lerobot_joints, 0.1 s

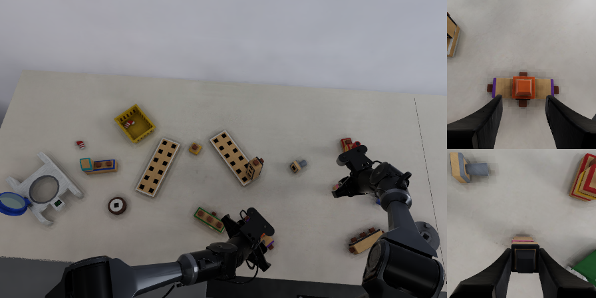R joints -17 106 -62 17 41 -59, 360 -390 68, 23 11 -97, 46 -89 1, 30. L joints -70 111 -68 32 26 -50, 193 -117 82, 36 -37 -85, -73 -68 -1, 49. Camera 71 -36 966, 39 2 -92, 6 -100 0
{"right_j1.pos": -16.9, "right_j2.pos": 106.3, "right_j3.pos": -62.3, "right_j4.pos": 17.2, "right_j5.pos": 40.7, "right_j6.pos": -59.0, "right_grip.pos": 30, "left_j1.pos": -69.8, "left_j2.pos": 111.2, "left_j3.pos": -68.3, "left_j4.pos": 32.4, "left_j5.pos": 25.9, "left_j6.pos": -50.2, "left_grip.pos": 49}

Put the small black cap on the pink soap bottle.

{"right_j1.pos": -16.9, "right_j2.pos": 106.6, "right_j3.pos": -61.8, "right_j4.pos": 17.2, "right_j5.pos": 40.6, "right_j6.pos": -58.4, "right_grip.pos": 0, "left_j1.pos": -69.8, "left_j2.pos": 111.2, "left_j3.pos": -68.3, "left_j4.pos": 32.4, "left_j5.pos": 25.9, "left_j6.pos": -50.2, "left_grip.pos": 50}
